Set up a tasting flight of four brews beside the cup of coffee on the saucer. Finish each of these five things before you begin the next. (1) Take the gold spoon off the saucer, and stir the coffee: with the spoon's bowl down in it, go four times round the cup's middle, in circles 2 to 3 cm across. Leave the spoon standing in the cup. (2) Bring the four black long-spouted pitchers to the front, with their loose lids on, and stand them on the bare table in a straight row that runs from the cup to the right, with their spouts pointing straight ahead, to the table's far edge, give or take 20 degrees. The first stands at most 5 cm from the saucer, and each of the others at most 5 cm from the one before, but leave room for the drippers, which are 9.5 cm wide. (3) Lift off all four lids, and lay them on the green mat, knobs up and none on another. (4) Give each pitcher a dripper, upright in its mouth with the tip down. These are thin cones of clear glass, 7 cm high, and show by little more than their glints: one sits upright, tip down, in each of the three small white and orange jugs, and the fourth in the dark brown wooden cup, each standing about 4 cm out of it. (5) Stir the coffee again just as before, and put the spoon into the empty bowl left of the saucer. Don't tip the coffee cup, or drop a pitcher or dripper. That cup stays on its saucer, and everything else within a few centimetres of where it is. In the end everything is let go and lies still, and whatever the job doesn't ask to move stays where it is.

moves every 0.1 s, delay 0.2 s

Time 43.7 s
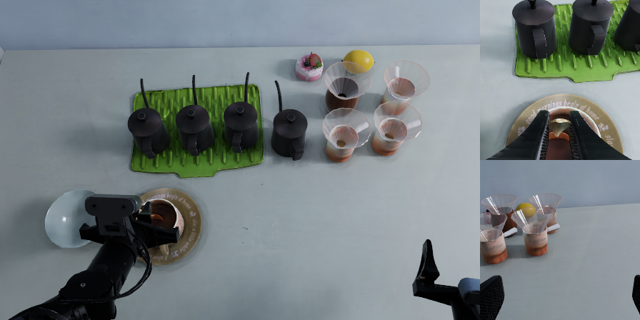C563 R583672296513524596599501486100 L448678317506560580600500493017

L514501503499505500490
L511501510499503500490
L511499515
L507499518500500499490
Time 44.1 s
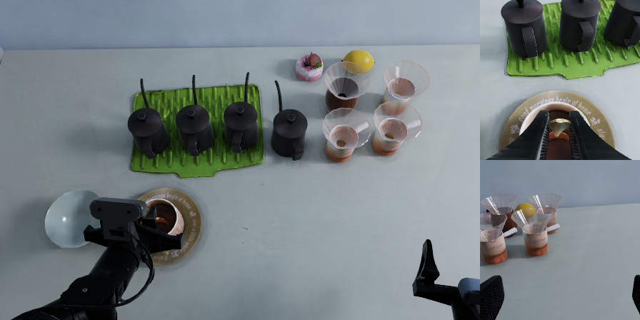C563 R583672296513524596599501486100 L450678317508560580599501489017

L502499518500498499490
L495499515500496499490
L491499511500495499490
L490499504500495499490
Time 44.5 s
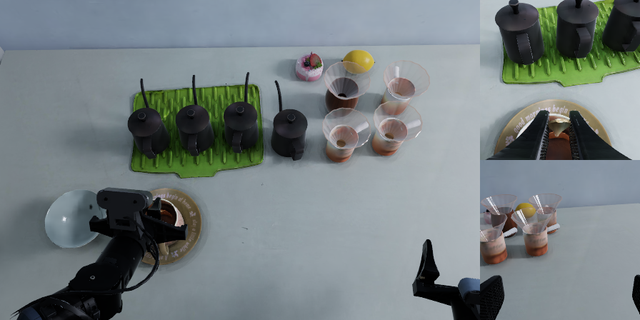C563 R583672296513524596599501486100 L450678321506559580600501492017

L491500499499495499490
L493501493499497499490
L492501487
L497502484499501500490
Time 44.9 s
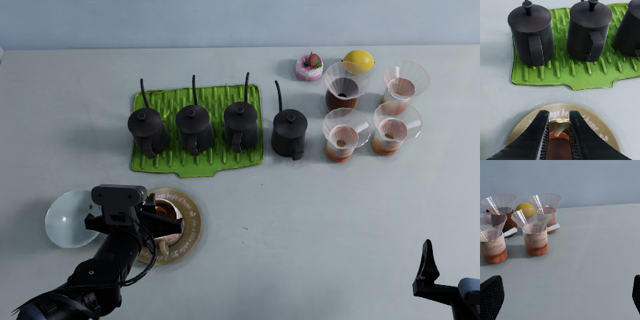C563 R583672296513524596599501486100 L447678321503559580600500496017

L503502484499503501490
L509502488499505501490
L512502491499506500490
L514502498499506500490
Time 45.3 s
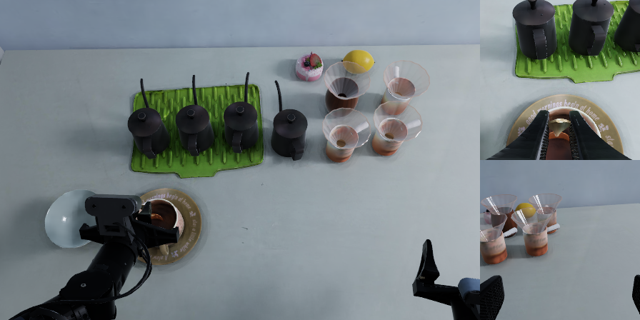C563 R583672296513524596599501486100 L448678317506559580600500493017

L514502503499505500490
L512501510499503500490
L512500515
L506499518499500499490
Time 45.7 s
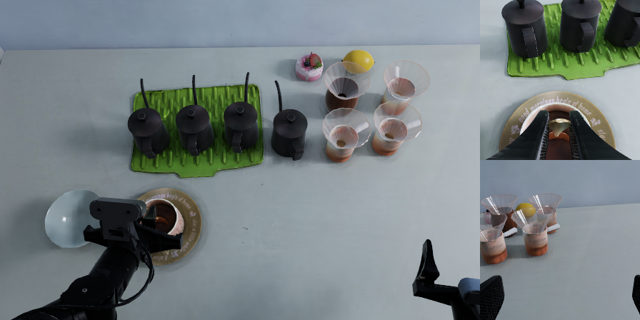C563 R583672296513524596599501486100 L450678317508559580599501489017

L501499518500498499490
L495499514500496499490
L492499511500495499490
L491499504499495499490
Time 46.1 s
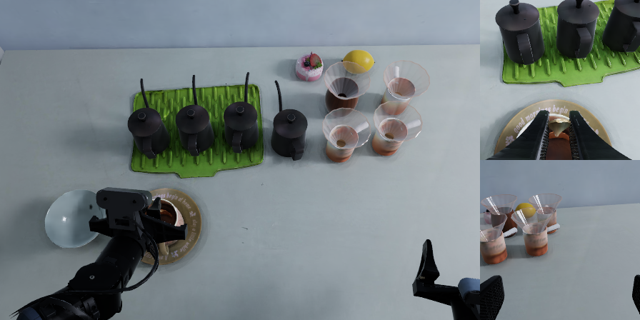C563 R583672296513524596599501486100 L450678321507559580600501491017

L491499499499495499490
L493500493
L493500488
L498501485499501500490
